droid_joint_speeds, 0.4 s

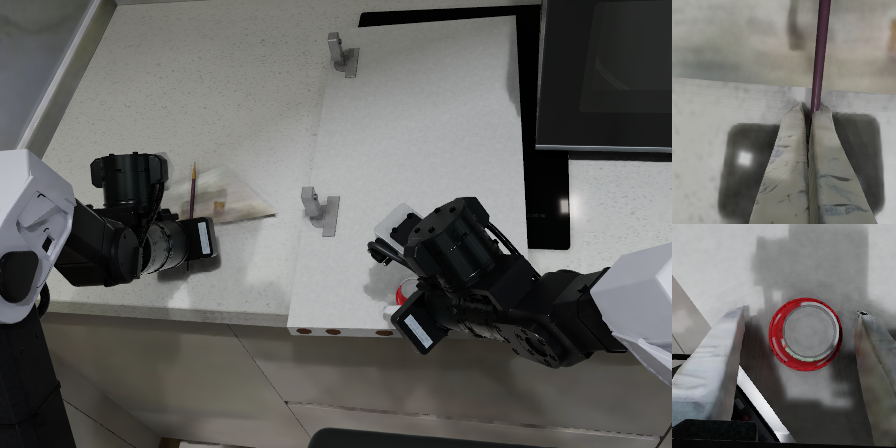R joints 52 136 -77 -14 0 0, 335 103 39, 44 56 -70, 79 -62 0, 59. L joints 8 128 -49 -23 0 -5, 416 405 8, 58 12 -80, 20 -98 0, 4. Camera -13 12 696, 54 24 -81, 14 -97 -19

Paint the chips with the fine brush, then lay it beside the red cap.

[-0.01, -0.26, 0.10, 0.16, 0.01, -0.01, 0.37, 0.00, 0.00, 0.00, 0.00, 0.00, 0.00, 1.00]
